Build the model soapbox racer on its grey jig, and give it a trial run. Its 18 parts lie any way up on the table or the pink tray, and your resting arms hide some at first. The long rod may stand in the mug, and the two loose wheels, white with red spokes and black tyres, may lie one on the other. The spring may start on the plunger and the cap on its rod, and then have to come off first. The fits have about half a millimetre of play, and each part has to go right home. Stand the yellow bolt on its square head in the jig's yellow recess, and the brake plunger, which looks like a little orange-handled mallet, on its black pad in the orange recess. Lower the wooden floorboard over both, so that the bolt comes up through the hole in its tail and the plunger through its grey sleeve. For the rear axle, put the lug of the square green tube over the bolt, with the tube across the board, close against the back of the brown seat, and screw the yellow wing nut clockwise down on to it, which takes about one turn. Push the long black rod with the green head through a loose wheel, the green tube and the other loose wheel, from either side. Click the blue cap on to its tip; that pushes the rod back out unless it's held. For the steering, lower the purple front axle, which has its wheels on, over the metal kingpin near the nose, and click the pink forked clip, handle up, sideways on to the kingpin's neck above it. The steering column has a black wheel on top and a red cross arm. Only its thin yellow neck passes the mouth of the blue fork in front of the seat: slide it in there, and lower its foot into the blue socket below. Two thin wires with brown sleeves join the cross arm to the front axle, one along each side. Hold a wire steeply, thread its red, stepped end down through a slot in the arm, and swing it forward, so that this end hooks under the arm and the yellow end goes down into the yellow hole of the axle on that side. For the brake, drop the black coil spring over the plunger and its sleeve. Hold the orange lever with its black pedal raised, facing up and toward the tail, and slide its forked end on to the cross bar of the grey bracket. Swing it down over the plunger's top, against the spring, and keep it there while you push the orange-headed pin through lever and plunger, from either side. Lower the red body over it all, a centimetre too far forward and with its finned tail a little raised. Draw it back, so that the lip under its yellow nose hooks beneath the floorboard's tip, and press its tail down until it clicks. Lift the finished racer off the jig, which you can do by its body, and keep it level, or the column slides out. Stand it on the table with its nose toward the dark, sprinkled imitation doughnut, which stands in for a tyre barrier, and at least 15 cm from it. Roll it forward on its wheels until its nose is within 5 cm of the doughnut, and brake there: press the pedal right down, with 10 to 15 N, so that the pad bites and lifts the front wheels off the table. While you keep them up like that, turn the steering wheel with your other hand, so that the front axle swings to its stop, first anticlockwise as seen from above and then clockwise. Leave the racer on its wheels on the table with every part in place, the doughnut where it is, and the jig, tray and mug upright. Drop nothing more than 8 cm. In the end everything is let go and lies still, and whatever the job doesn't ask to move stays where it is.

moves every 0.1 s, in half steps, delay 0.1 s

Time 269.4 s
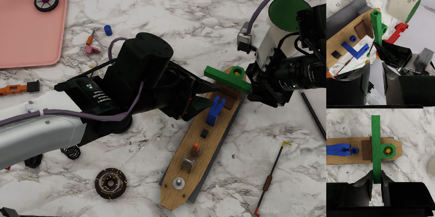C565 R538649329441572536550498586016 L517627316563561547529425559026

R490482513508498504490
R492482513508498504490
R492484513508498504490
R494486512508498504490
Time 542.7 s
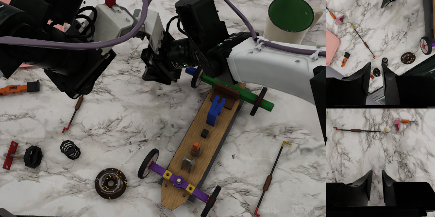C565 R478656347415547524526496597021 L454621318523591534569509428023

R353474631556526541500 L498494504506498498500
R378450617548522537500 L499496506
R402444599540520533500
R433446573529516525500
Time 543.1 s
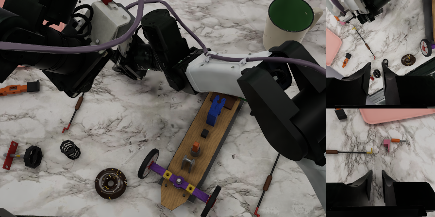C565 R459663361414534537533483593021 L454620319524590537570510429023

R451450557523512520500
R466456538518510517500 L499504498
R472462529514508515500
R477466520511506514500
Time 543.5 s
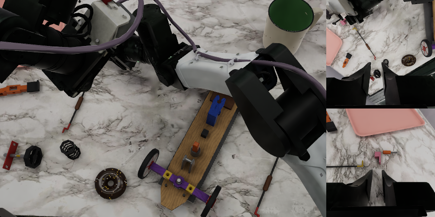C565 R455661367414529542537479590021 L454621319524590537570511429023

R476468518511506514500
R478468517511506514500
R478470517511506514500
R479470516511506512500
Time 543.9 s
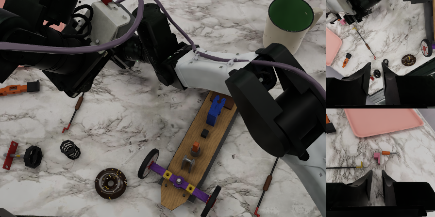C565 R454661368414528543538479590021 L454621319524590537570511429023

R483472510510504510500
R489474508509502508500
R496480508506500505500
R500490507
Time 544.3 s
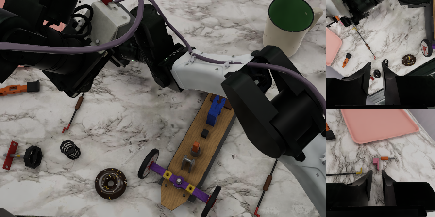C565 R451658369414523545540477589021 L454621319524590537570511429023

R502496503
R504502502
R506506501
R506506501
